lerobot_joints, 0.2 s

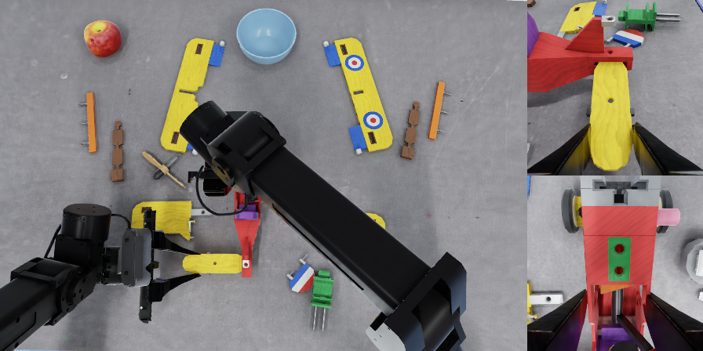R joints 45 132 122 -72 9 43, 364 21 89, 18 0 -98, 1 -100 0, 44. L joints -11 87 29 -3 55 70, 233 110 53, 10 -86 -49, -98 -1 -18, 32. Camera 145 -8 766, 32 0 -95, 1 -100 0
{"right_j1.pos": 45.3, "right_j2.pos": 132.0, "right_j3.pos": 122.3, "right_j4.pos": -71.7, "right_j5.pos": 8.6, "right_j6.pos": 43.2, "right_grip.pos": 48, "left_j1.pos": -11.4, "left_j2.pos": 87.1, "left_j3.pos": 28.8, "left_j4.pos": -3.0, "left_j5.pos": 55.1, "left_j6.pos": 69.6, "left_grip.pos": 34}

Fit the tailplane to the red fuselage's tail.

{"right_j1.pos": 45.3, "right_j2.pos": 132.0, "right_j3.pos": 122.3, "right_j4.pos": -71.7, "right_j5.pos": 8.6, "right_j6.pos": 43.2, "right_grip.pos": 35, "left_j1.pos": -14.2, "left_j2.pos": 87.6, "left_j3.pos": 28.2, "left_j4.pos": 1.9, "left_j5.pos": 54.2, "left_j6.pos": 64.9, "left_grip.pos": 21}
